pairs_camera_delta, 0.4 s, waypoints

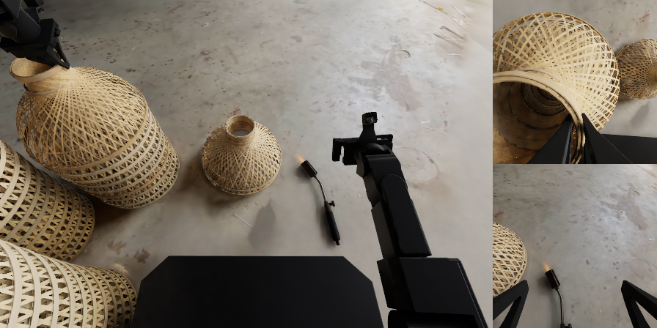R 314 -69 639, 11 -45 88, 99 -6 -16, 99. L -451 -246 537, 1 28 96, 99 -12 2, 10. Base. Camera 888, 0 -50 -87

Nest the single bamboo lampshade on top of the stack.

R: grip=-1 | L: position x=-1 y=+0 z=+0 rotation rx=+0.0 ry=-0.2 rz=-0.2 grip=-5 | base forward=+0 left=+0 turn_left=+0.0
